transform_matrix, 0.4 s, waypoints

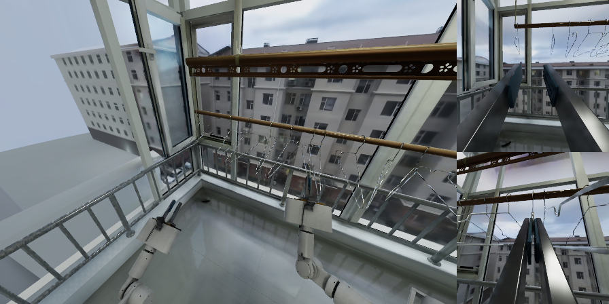R 530 -342 79, 72 -23 66, -31 -95 2, 2. L 541 243 -75, 85 -34 40, -38 -93 0, 28. Base. Camera 49 -1 470, 88 0 -47, 0 -100 0
right matrix: -0.624 -0.314 0.716 0.530 0.220 -0.949 -0.225 -0.342 0.750 0.017 0.661 0.079; gripper: 0.002
left matrix: -0.374 -0.376 0.848 0.541 0.154 -0.927 -0.343 0.243 0.915 0.002 0.404 -0.075; gripper: 0.028
base: 0.000 0.000 0.000

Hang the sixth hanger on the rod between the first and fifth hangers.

right matrix: -0.607 -0.348 0.715 0.531 0.247 -0.937 -0.246 -0.329 0.755 0.027 0.655 0.085; gripper: 0.000
left matrix: -0.374 -0.377 0.848 0.541 0.155 -0.926 -0.343 0.243 0.914 0.003 0.405 -0.076
